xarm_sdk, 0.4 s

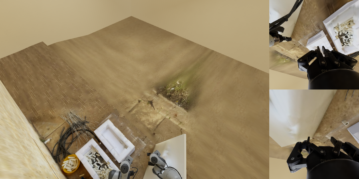R 486 -185 174, 38 -11 -92, 20 98 -3, 88. L 368 151 442, 31 1 -95, -10 100 -2, 17. Camera 81 79 2026, 63 -5 -78, -7 -100 0
right.set_servo_cartesian([486.4, -185.2, 173.9, -178.1, 23.2, 169.2])
right.set_gripper_position(850)
left.set_servo_cartesian([367.7, 151.2, 442.2, -178.8, 18.1, -174.1])
left.set_gripper_position(165)

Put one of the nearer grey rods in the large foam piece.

right.set_servo_cartesian([478.4, -241.2, 199.7, -179.4, 15.0, 172.9])
right.set_gripper_position(848)
left.set_servo_cartesian([375.0, 127.8, 377.1, -178.7, 15.0, -173.2])
left.set_gripper_position(172)
